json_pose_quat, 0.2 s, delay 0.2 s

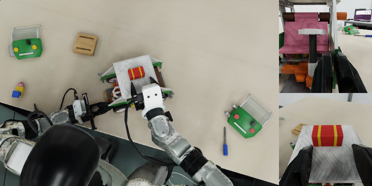R 307 -35 175, 74 62 -26, 63 -78 -5, 53. L 230 43 78, 59 -80 11, -80 -60 0, 6. Camera 55 -128 928, 28 11 -95, 36 -93 0
{"right": {"position": [0.307, -0.035, 0.175], "rotation": [0.220, -0.754, -0.251, -0.565], "gripper": 0.053}, "left": {"position": [0.230, 0.043, 0.078], "rotation": [0.335, 0.595, -0.300, 0.666], "gripper": 0.006}}

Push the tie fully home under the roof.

{"right": {"position": [0.282, -0.052, 0.190], "rotation": [0.301, -0.641, -0.268, -0.653], "gripper": 0.016}, "left": {"position": [0.229, 0.043, 0.078], "gripper": 0.000}}
